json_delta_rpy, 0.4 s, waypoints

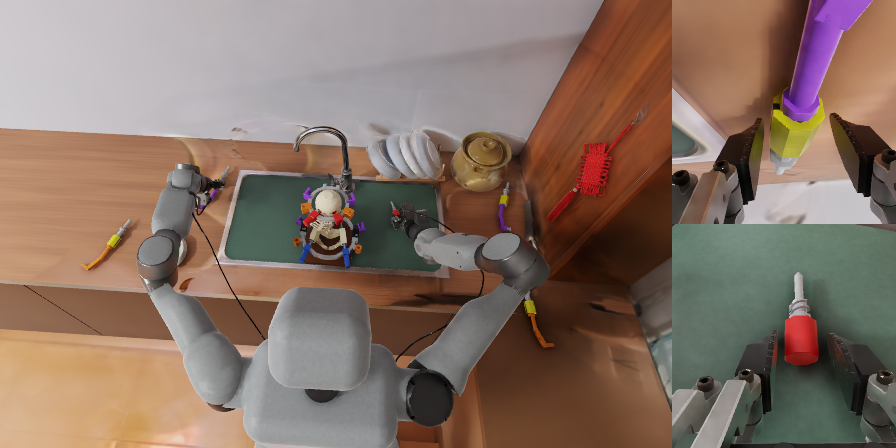R 692 -211 12, 75 24 -61, 31 -95 1, 36. L 789 486 17, 65 -5 -76, 7 100 0, 42. Camera -163 -35 1227, 55 3 -84, 6 -100 0

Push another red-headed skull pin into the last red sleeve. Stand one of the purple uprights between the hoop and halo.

{"right": {"position": {"x": 1.8, "y": 0.5, "z": 0.3}, "rotation": {"roll": 0.5, "pitch": 0.2, "yaw": -0.2}, "grip": 0.09}, "left": {"position": {"x": 0.5, "y": 1.3, "z": -0.9}, "rotation": {"roll": 0.3, "pitch": 0.0, "yaw": 0.0}, "grip": 0.16}}
